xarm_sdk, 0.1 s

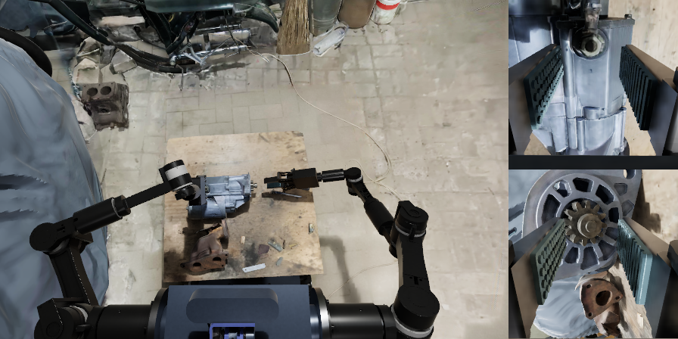R 505 -91 95, 0 95 -30, -18 -30 -94, 35. L 452 167 184, 35 2 -94, 94 3 35, 40. Camera 68 -48 1346, 37 1 -93, -1 -100 -2
right.set_servo_cartesian([505.4, -91.2, 95.1, -107.8, 10.0, -2.9])
right.set_gripper_position(357)
left.set_servo_cartesian([452.5, 166.5, 183.9, 159.7, -0.3, 91.9])
left.set_gripper_position(399)

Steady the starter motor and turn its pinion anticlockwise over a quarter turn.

finish()
